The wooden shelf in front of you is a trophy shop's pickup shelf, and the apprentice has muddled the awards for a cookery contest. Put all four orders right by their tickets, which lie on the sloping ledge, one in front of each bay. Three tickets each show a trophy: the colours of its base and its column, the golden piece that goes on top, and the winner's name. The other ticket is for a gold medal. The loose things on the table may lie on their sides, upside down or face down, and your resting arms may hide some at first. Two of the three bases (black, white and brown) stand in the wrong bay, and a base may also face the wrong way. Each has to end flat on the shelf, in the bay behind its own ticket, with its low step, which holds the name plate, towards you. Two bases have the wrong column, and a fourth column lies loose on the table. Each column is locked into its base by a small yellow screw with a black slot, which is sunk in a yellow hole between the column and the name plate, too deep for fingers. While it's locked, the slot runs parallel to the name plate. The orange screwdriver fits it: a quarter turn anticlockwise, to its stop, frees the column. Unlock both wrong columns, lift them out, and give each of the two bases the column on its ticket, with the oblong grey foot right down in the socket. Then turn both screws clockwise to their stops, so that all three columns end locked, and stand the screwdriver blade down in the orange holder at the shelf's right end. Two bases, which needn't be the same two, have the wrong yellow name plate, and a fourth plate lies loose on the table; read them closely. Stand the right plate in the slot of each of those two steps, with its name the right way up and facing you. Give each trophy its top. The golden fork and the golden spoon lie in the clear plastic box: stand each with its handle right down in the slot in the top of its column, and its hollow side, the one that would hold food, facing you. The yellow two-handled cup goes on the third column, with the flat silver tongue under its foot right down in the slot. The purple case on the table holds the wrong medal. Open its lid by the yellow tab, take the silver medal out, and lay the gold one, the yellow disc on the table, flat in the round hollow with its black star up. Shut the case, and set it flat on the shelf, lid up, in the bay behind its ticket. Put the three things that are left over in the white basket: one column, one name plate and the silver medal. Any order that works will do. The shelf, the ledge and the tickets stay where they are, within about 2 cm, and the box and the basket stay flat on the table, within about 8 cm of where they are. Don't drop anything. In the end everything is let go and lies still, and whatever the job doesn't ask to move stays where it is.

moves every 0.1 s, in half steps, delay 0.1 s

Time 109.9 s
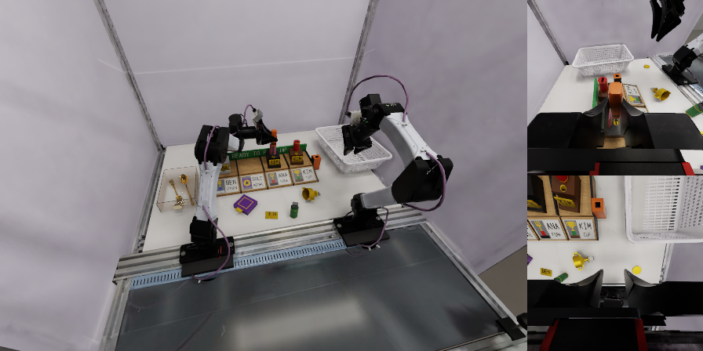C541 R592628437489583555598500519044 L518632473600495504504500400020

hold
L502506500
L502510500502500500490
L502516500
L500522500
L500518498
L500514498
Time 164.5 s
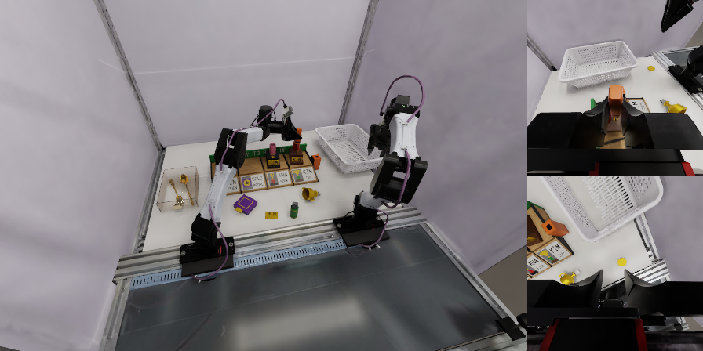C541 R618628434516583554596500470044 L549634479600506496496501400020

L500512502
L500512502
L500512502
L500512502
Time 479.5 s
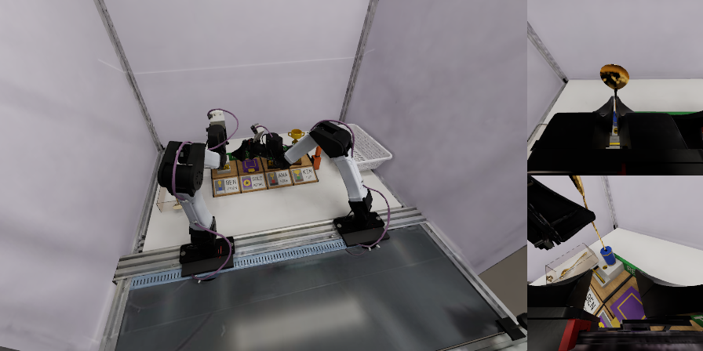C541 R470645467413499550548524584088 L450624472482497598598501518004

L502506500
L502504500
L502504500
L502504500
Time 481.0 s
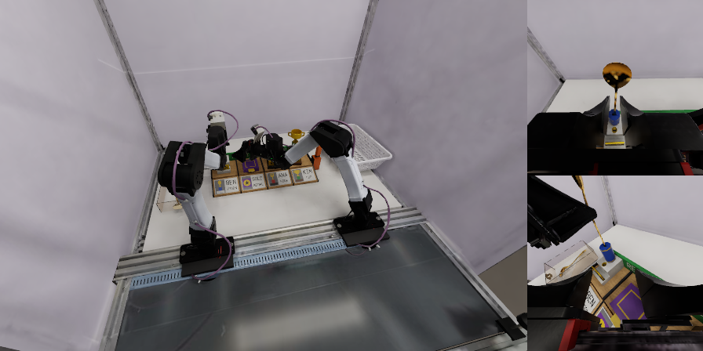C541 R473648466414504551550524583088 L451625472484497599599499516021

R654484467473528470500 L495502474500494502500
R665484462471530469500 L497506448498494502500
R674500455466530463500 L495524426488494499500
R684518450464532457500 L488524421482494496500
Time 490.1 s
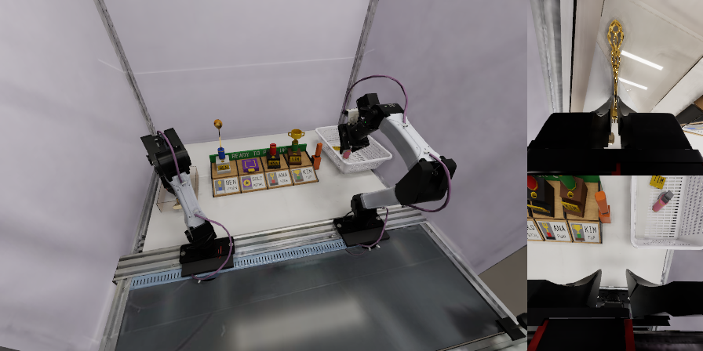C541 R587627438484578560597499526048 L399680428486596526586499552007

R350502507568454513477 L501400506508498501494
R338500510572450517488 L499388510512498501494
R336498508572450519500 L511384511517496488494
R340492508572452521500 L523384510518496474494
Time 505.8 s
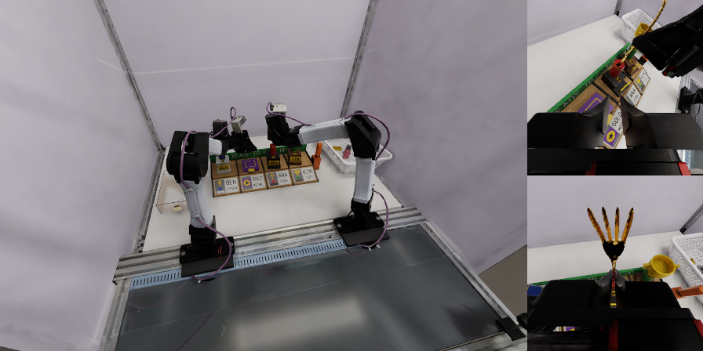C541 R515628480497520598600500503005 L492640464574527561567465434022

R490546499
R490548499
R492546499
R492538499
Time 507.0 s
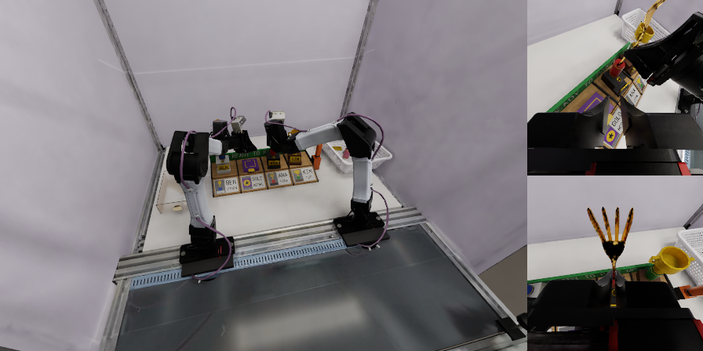C541 R514636480497521598600499503005 L492640464574527561567465434022

hold
hold
hold
R500498500500500500519 L474508476489490509500
R500498500500498500519 L447518455475480516500
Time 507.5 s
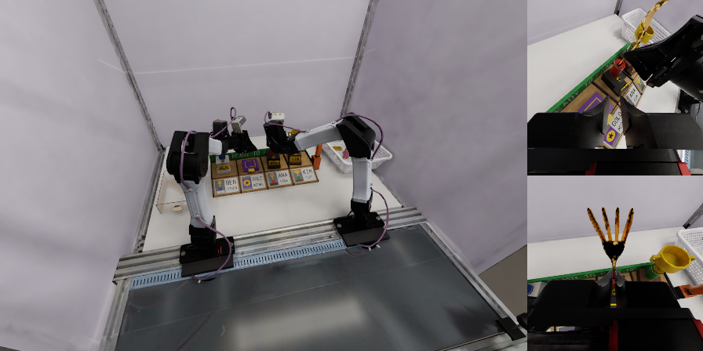C541 R514636479498521598600499503005 L492640464574528561567464435022

R500498500500500500517 L411512416467466527500
R500500498 L383488391465454536500
R505498467498500498500 L363472375468448541500
R508498439496502496500 L354474364464444544500
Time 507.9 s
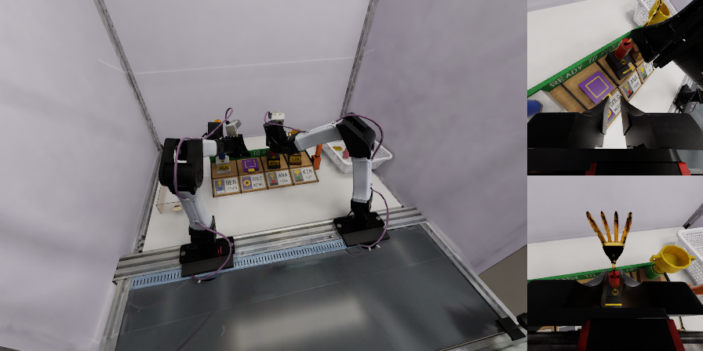C541 R514636479498521598600499502023 L482640453563544565578462450022

R528502417487496493500 L353490358458444544500
R552494411479492492500 L353502352452444545500
R605484419467492493500 L355494353454446545500
R642484428457492492500 L357474357458448546500
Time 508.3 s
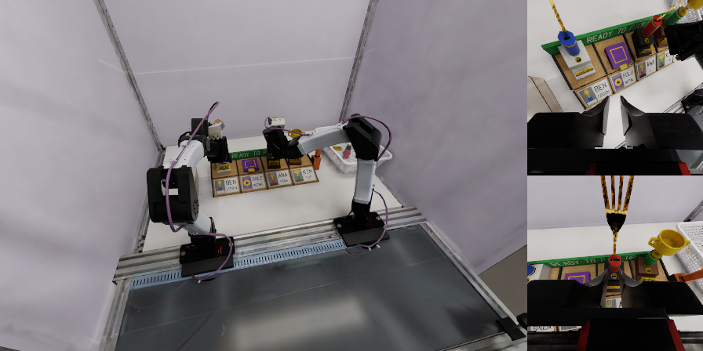C541 R518637467495527596600496506023 L460636431531566568595473483022

R664494426447490491500 L369464372466452544500
R677506422441488488500 L382464381470458539500
R676520412434484484500 L404470403475466533500
R673530403430478483500 L420472419481472528500
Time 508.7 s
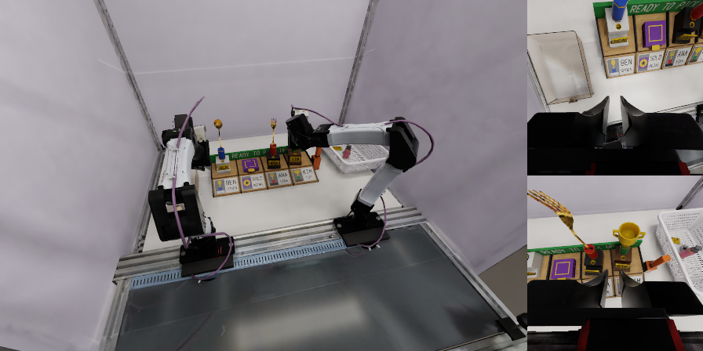C541 R539630459493542591600498508023 L444631417507577563599486506022

R667530397430474483500 L444476441488480521500
R664530394430472485500 L458478456492486519500
R649524397434472486500 L469478471497492514500
R635512402441472490500 L474474480501494514500
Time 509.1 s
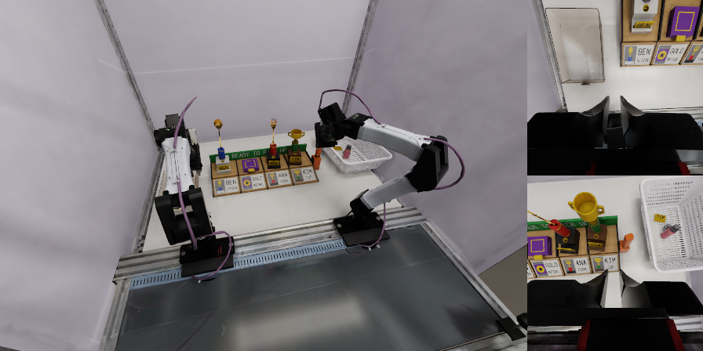C541 R571630448493567574599498511023 L436631409495583556598495517022

R604498417453474495500 L479474488503496512500
R582486432464478500500 L483474494505498512500
R551486445474478503500 L487474495505498510500
R532486457480480504500 L488474497505498510500
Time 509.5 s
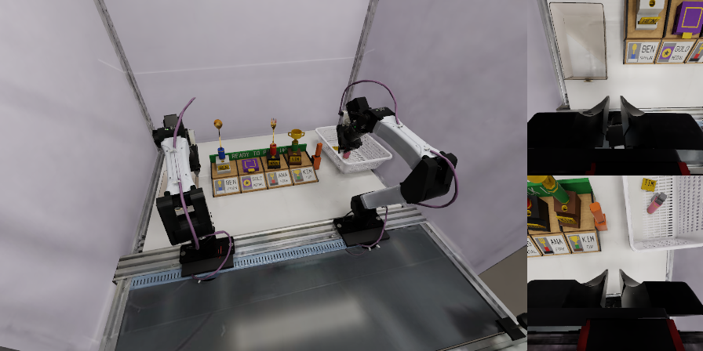C541 R589629441495579561599497512023 L435631408493583555598496518022

R519486468486482503500 L488474497505498510500
R514486475490486505500 L488474499507498509500
R504486482494488505500 L490480499505498508500
R499488486496490504500 L492488499503500506500
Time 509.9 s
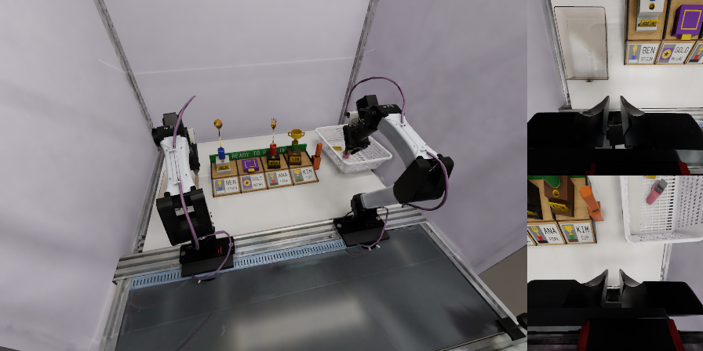C541 R593629438493582556599498515023 L435628408492582556598498518022

R491486489496492504500 L496494498
R491486491498492504500
R491486493498494504500
R491486493498494504500
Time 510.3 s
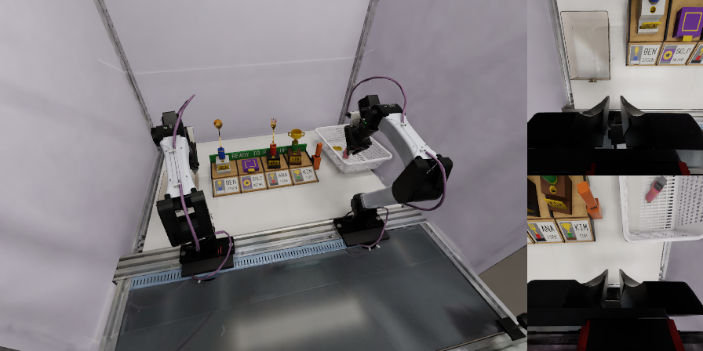C541 R593629437493583555599498516023 L434627407490582557598500518022

R493488495498494504500
R496494496
R498500496
hold
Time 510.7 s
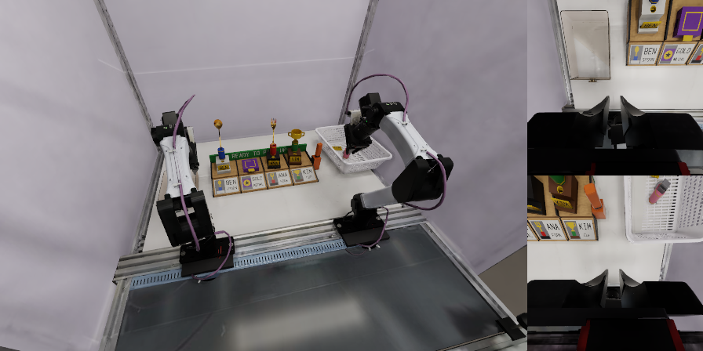C541 R592627437490583555598500519023 L434627407490582557598500518022

hold
hold
hold
hold
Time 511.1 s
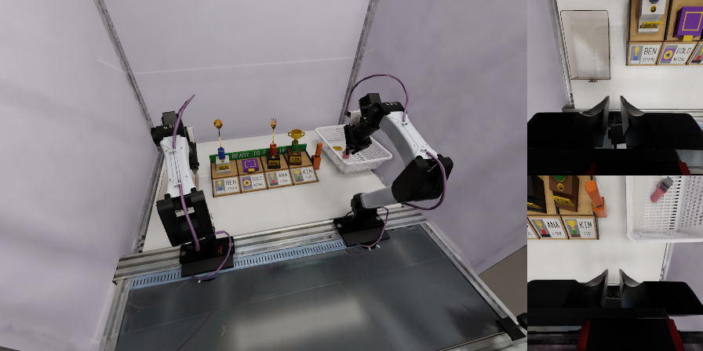C541 R592628436489583554598500519023 L434627407490582557598500518022

hold
hold
hold
hold
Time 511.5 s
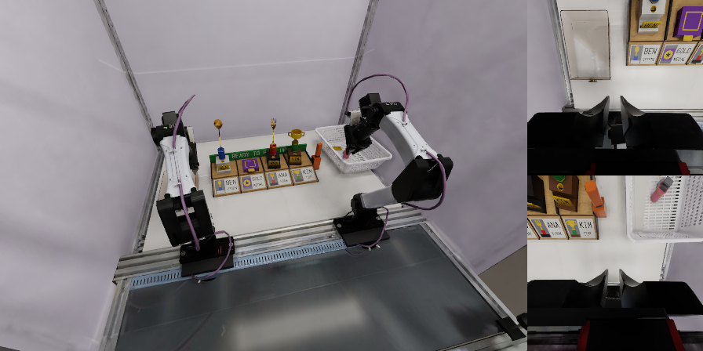C541 R592628436489583554598500519023 L434627407490582557598500518022

hold
hold
hold
hold
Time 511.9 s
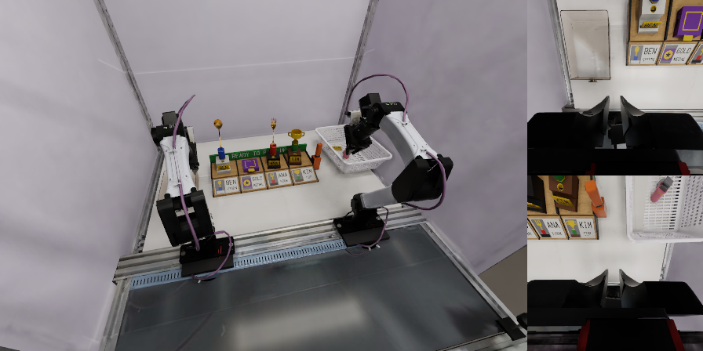C541 R592628436489583554598500519023 L434627407490582557598500518022

hold
hold
hold
hold
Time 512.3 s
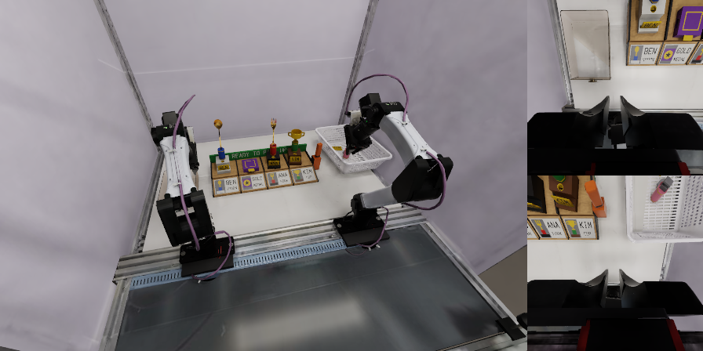C541 R592628436489583554598500519023 L434627407490582557598500518022

done
